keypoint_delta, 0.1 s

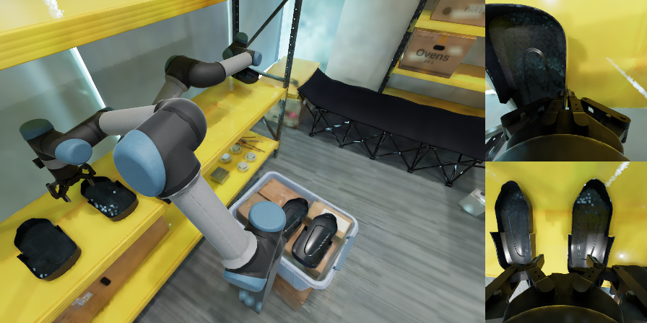R -611 695 506, -4 100 -6, 51 7 86, 85. L -55 719 1519, -18 93 33, -68 12 -72, 6. Camera 848, 0 72 69, 100 0 0

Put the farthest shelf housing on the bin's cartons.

R500500500498500496502500504 L491480484493499493479501489
